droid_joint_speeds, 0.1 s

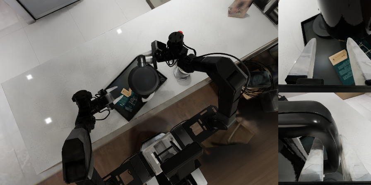R joints 12 119 -65 -36 51 -14, 455 -113 260, 43 88 -19, 90 -44 -3, 24. L joints -21 123 -64 -20 -55 54, 388 55 174, 13 -92 -36, -95 -2 -30, 50. Camera 174 56 955, 20 -12 -97, -51 -86 0

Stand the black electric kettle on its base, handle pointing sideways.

[0.14, 0.31, -0.73, 0.73, 0.51, -0.39, 1.00, 0.00, 0.36, -0.68, -0.06, -0.45, -0.81, 0.51]
